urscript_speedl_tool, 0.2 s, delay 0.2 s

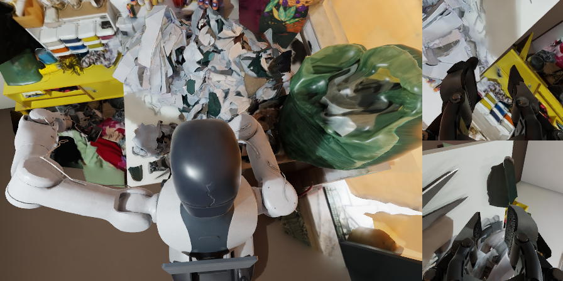R -316 1108 198, -77 61 -16, -60 -79 -12, 30. L -531 926 402, 44 79 42, -57 61 -55, 33. Camera 1176, -1 95 30, 100 1 0

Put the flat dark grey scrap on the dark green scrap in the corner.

speedl(in_tool([-0.039, 0.084, -0.180, 0.00, 0.00, 0.00]), a=5) # right
rq_move(191) # right
speedl(in_tool([0.000, 0.000, 0.000, 0.00, 0.00, 0.00]), a=5) # left
rq_move(183) # left
